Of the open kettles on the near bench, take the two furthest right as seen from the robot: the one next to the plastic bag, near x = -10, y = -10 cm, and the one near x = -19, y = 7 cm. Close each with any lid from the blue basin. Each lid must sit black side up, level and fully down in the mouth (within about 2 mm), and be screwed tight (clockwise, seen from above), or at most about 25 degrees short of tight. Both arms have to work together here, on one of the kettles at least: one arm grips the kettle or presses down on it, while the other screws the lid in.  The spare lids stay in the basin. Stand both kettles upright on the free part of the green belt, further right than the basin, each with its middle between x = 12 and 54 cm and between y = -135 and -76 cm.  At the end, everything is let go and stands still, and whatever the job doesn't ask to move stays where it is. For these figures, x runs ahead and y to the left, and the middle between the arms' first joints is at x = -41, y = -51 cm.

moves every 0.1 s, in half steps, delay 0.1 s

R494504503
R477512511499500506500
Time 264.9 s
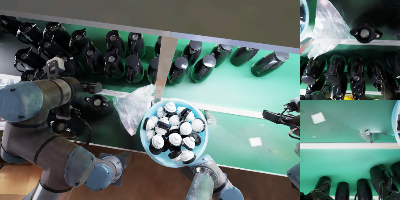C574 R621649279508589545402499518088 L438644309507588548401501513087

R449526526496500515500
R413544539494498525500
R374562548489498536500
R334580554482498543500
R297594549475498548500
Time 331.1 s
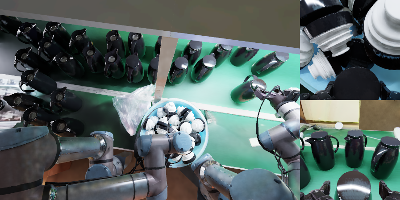C574 R650690323505562578600501493088 L506721244470595488569513429078

L511464505
L511460505
L509458505502498500490
L507458505506482501490
L505458503510468503490
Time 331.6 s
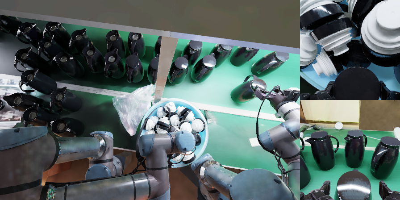C574 R650690323505562578600501493088 L507716244470595488570513429078

L505458503515456506490
L502456502517448506490
L502456502517442508490
L500456500517440508490
L500456500519440507490
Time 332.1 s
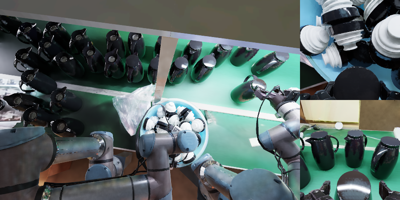C574 R650690323505562578600501493088 L508710244471595489583519448078

L500456500519440507490
L500456500519440507490
L500456502519440507490
L500456500519440507490
L500456502519440507490
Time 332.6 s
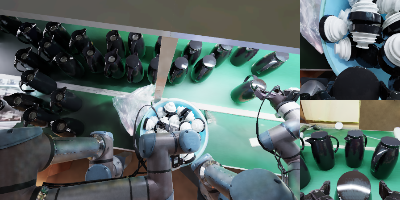C574 R650690323505562578600501493088 L508703244470595489594527478078

L500456500519438507490
L500456500519438507490
L498466500515454506490
L498478500510468503490
L498486500506482501490
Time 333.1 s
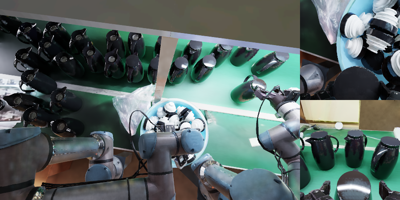C574 R650690323505562578600501493088 L508697244470595489595531510078

L498494500502492502490
hold
hold
hold
hold
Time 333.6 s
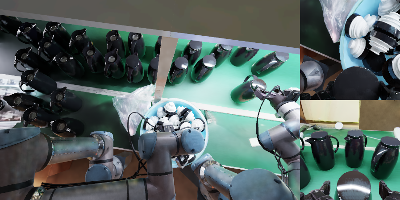C574 R650690323505562578600501493088 L508696244470595489594531516078

hold
L499500504500498500490
L494500517502488498490
L489500536504476497490
L478498558508458497490
L465498582510442497490
L448498604514424498490
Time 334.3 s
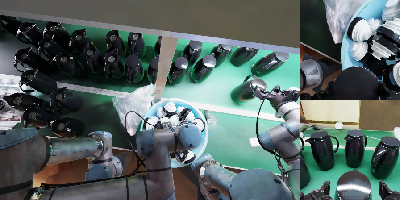C574 R650690323505562578600501493088 L507696248472595487592531525078

L429498625516408498490
L409498640518392499490
L384496652518378501490
L361496659520366501490
L335494659521356503490
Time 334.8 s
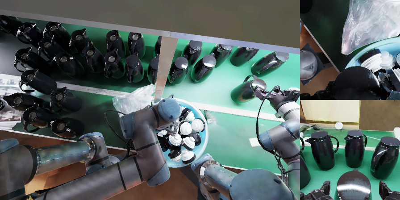C574 R650690323505562578600501493088 L496695267480596483569526568078

L310494653523346503490
L286492642523340505490
L329494603517376504490
L315494589517372506490
L298494573515368506490
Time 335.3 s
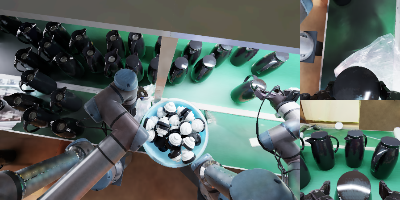C574 R650690323505562578600501493088 L469694289492598483501518598078

L268492562515354508490
L244492545517342508490
L296492527513376506490
L291492508513376506490
L288492490513374506490
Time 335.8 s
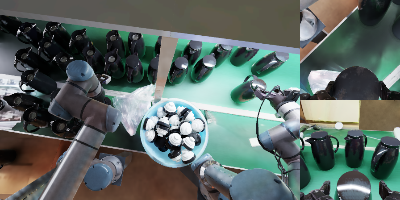C574 R650690323505562578600501493088 L437693298500599487435509576078

L274490472513366508490
L267490453511360508490
L273490436511362508490
L289490423509370509490
L312492416509382507490
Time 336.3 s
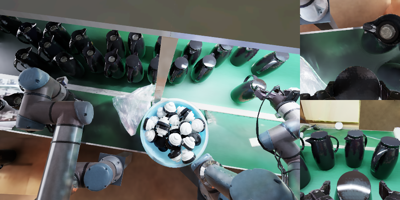C574 R650690323505562578600501493088 L404692294502600494402503517078

L338492414509396507490
L365494420507412505490
L395494432507430505490
L426496448505450503490
L453498466502468502490
